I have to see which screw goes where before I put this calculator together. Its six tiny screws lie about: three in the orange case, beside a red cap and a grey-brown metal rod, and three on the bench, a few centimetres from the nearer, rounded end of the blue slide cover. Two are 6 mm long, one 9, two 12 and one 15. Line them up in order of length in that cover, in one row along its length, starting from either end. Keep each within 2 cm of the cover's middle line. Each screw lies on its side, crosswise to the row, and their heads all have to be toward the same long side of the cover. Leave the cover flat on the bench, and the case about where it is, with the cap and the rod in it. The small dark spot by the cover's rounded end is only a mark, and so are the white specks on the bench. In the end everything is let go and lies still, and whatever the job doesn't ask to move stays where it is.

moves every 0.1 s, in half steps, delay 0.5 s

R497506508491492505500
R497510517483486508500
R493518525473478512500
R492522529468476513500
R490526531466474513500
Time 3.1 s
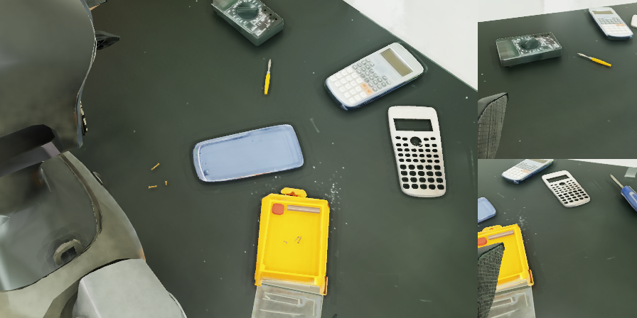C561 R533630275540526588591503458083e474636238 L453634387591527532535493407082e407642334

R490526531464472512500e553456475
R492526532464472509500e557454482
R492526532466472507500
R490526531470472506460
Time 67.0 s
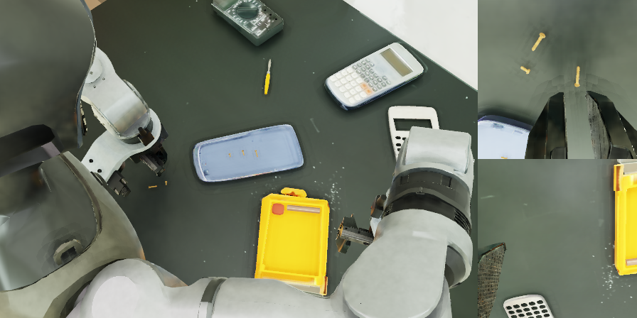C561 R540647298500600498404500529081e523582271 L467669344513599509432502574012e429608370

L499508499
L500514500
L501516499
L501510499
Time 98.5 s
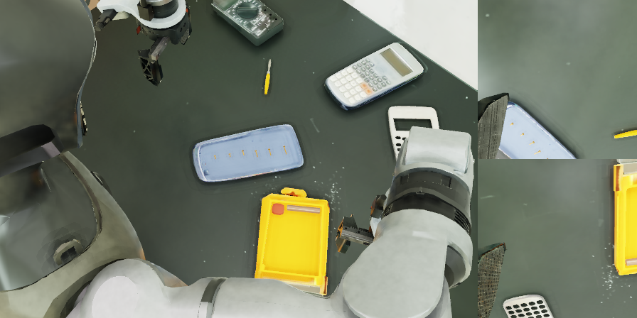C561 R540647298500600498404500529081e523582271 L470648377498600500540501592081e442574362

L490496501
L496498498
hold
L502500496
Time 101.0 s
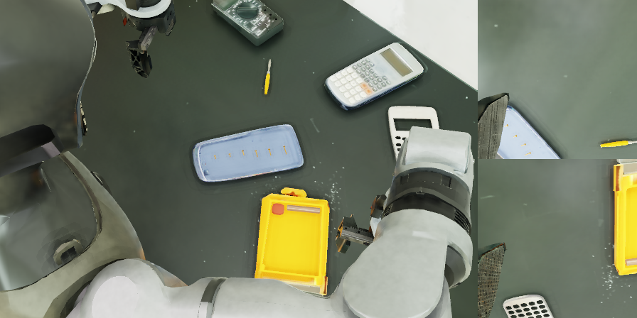C561 R540647298500600498404500529081e523582271 L466646379498600498532502595081e437575363

done
